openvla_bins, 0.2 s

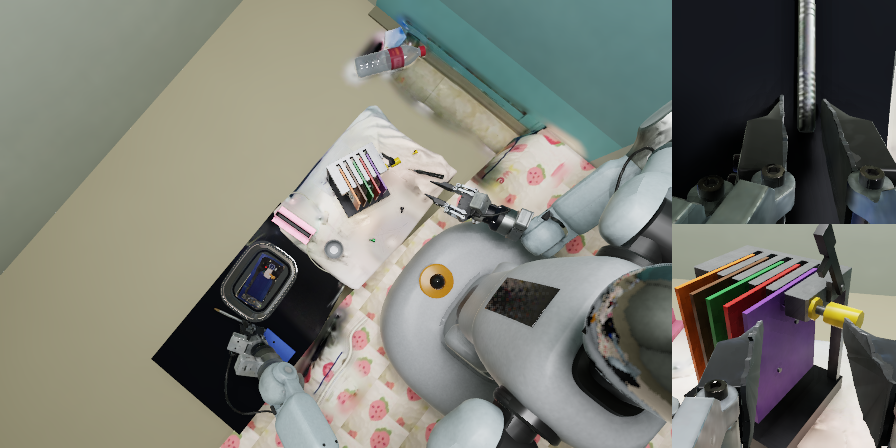R 249 -91 1078, -89 -42 20, 44 -89 10, 34. L -285 303 1257, -48 -30 82, 40 -91 -10, 15. Camera 1286, 0 -10 -99

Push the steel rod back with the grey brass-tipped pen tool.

128 128 128 128 128 128 97 128 128 129 128 128 128 40
